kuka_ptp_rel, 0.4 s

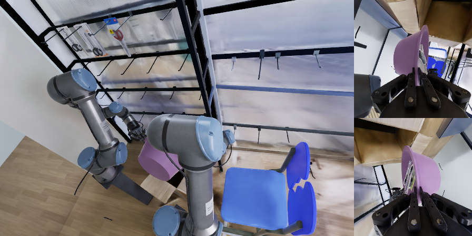R joints -73 -119 -127 -64 153 69, 319 -79 665, -54 77 -34, -83 -42 36, 9. L joints -48 -119 -130 -96 63 -29, 279 195 651, -33 -91 -23, 91 -24 -34, 10. Camera 46 -583 1619, 38 53 -76, 56 -78 -28

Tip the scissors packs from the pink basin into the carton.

R: PTP_REL {A1 -0.52, A2 -5.50, A3 8.66, A4 -17.49, A5 0.52, A6 -3.68}
R: GRIP(0.2)
L: PTP_REL {A1 -1.94, A2 -6.33, A3 5.92, A4 -5.95, A5 -0.71, A6 -7.17}
L: GRIP(0.0)
